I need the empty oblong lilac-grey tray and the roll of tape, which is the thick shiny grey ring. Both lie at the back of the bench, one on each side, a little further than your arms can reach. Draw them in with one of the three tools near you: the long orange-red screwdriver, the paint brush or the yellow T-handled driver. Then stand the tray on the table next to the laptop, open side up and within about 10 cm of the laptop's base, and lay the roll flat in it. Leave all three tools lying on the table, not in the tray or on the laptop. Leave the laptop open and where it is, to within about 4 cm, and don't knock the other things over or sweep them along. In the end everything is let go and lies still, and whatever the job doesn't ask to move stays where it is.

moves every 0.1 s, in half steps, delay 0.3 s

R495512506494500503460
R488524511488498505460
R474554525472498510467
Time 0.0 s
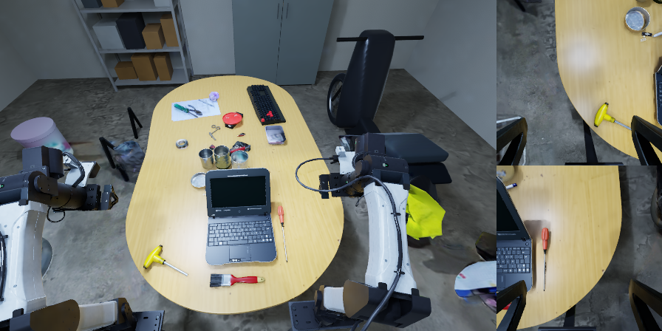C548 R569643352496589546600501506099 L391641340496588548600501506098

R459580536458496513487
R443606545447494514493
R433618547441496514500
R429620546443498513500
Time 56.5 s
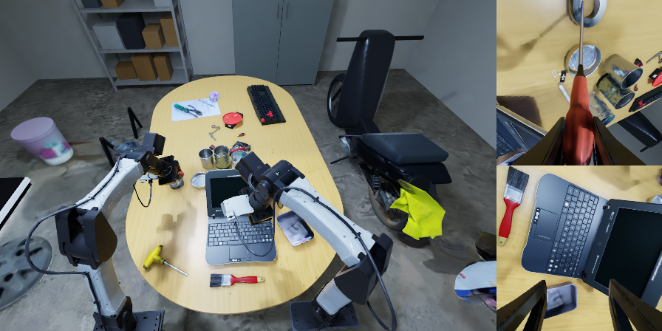C548 R502658340472594518464472589060 L434675389526586543487459590026

L521504357472530516490
L521506354472532516490
L518506355474534517490
L517506356474534517490
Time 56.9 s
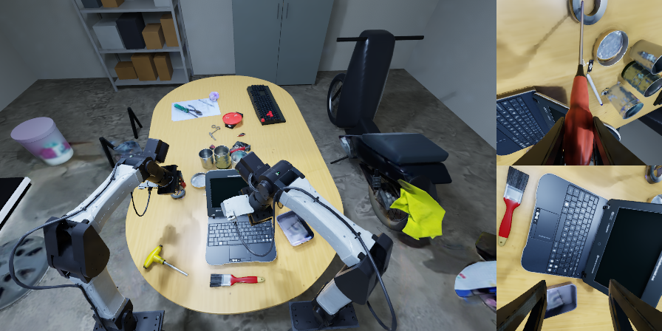C548 R502658340472594518464472589060 L439674374527590534500465594026

L517506356474534517490
L514506356473536518490
L513508358473536518490
L510508358473538518490
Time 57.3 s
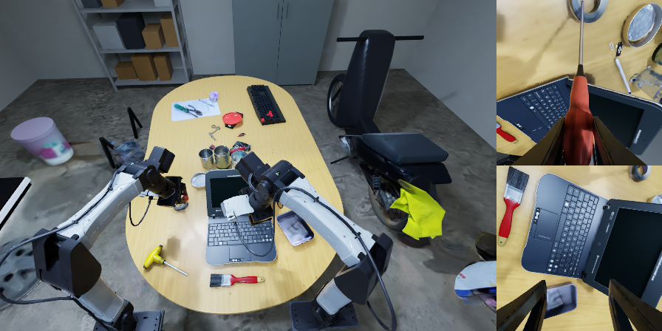C548 R502658340472594518464472589060 L445673359528593524517471594026

L506508360475536518490
L502508364475536518490
L496506373478534518490
L493506383478534518490
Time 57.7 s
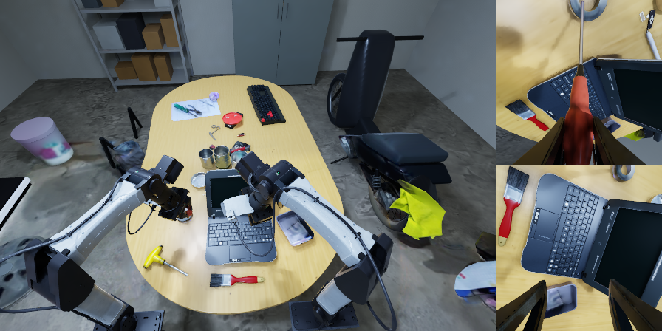C548 R502658340472594518464472589060 L451673344527595514535477591026

L488506397478528518490
L481504410480522517490
L474492428481514515490
L467480441481508515490
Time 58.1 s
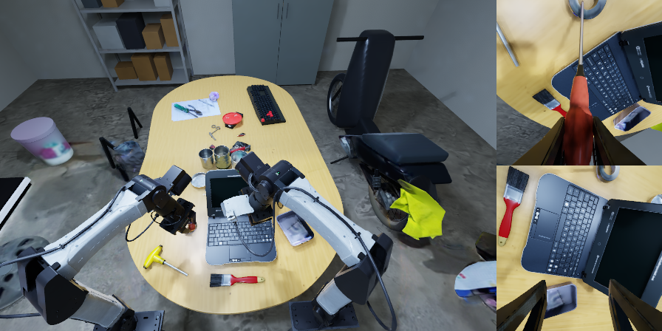C548 R502658340472594518464472589060 L455673332525597506550482585026

L466456454485504514490
L471438463486502512490
L473444465486502512490
L473460462485504514490
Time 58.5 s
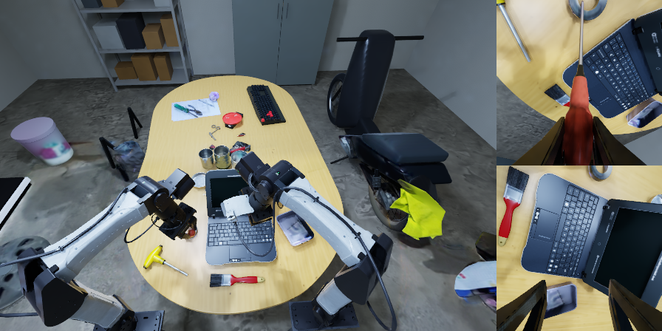C548 R502658340472594518464472589060 L455670329523597502554485583026

L469482456481504515490
L468494458482502514490
L470502459482502514490
L473504462485502514490
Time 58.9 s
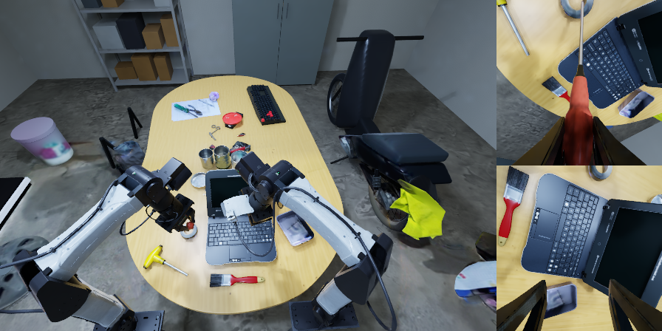C548 R502658340472594518464472589060 L456661330525597504554483583026

L474504463486502512490
L474504466486502512490
L476504467486502512490
L477504469488502511490
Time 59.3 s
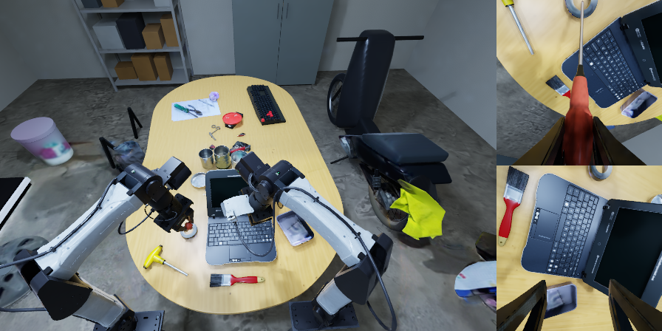C548 R502658340472594518464472589060 L455661329524597503554485583026

L482502475490502508490
L486500482493502505490
L492500488
L495500493
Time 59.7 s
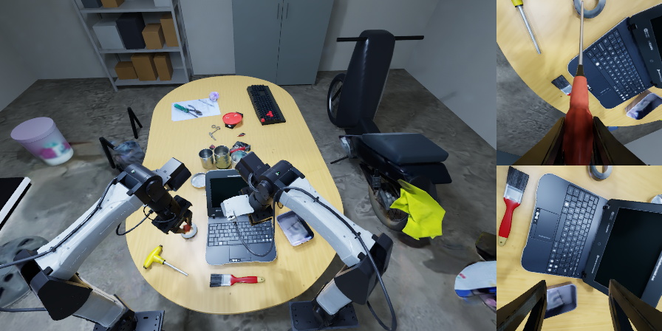C548 R502658340472594518464472589060 L453661327521598499554489583026

hold
hold
hold
L491498516511508499490
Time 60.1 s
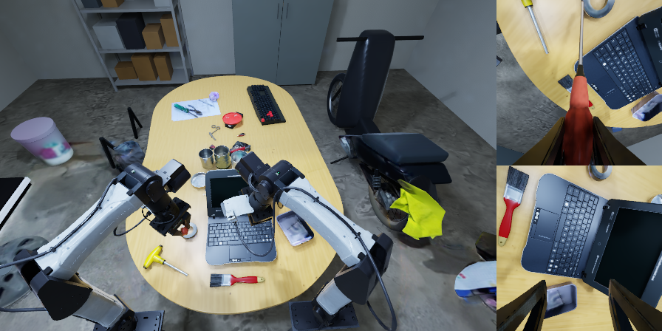C548 R502658340472594518464472589060 L452661325519598496555492583026

L482498529520514499490
L456502560538526499490
L438506584554536500490
L419518608571548505490
L413526623581556509490
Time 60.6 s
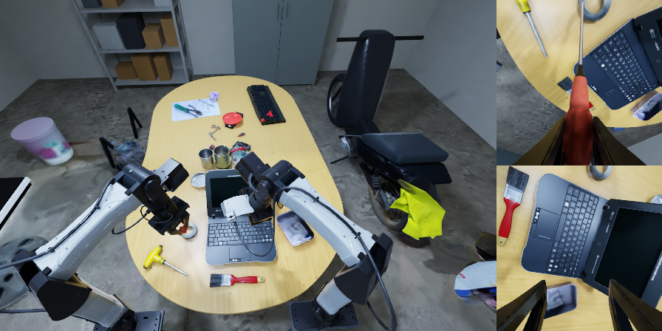C548 R502658340472594518464472589060 L450661328520598501559487580026

L415542630586564515490
L419552637589570521490
L425564634589574529490
L427570631590576535490
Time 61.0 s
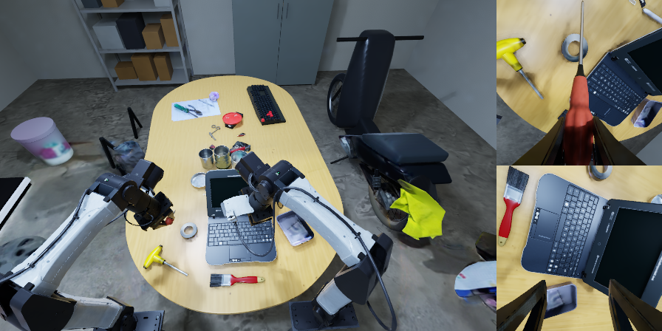C548 R502658340472594518464472589060 L433667340521595525573468560026

L425570616591576542490
L420566606592574548490
L414560587589566553490
L409552574586560556490
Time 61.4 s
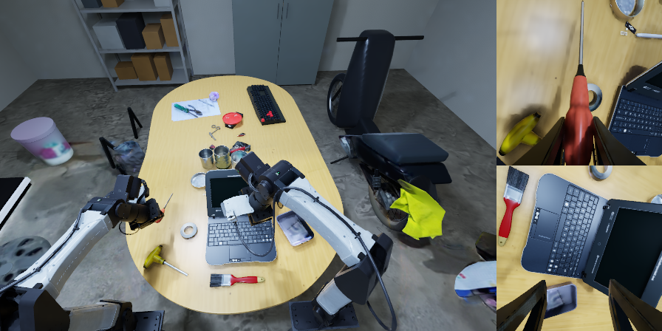C548 R502658340472594518464472589060 L419684350519588543589466530026

L422548559574546553490
L436548547560536546490
L464532543548526533490
L479524538538518521490
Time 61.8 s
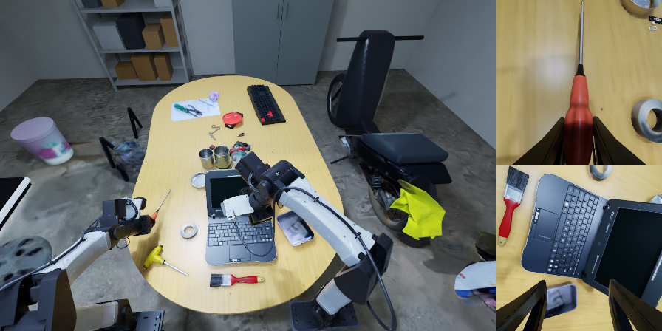C548 R502658340472594518464472589060 L401706354514577562599485496026

L491514527526512513490
L498510520519508506490
L502502513514506505490
L502500510511504502490
